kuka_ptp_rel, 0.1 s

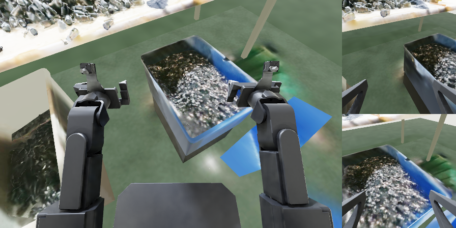R joints 2 5 -1 -112 -6 -1 43, 557 -220 -7, 93 3 -38, 2 -100 -3, 99. L joints -3 -4 1 114 5 1 -42, 550 225 0, 94 0 -35, 1 -100 1, 99. Torso joints 140. Base. Camera 220 24 381, 50 0 -87, 0 -100 -1

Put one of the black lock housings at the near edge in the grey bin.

R: GRIP(99.8)
SET_base({forward 4.7, left 1.6, turn_left -0.18})
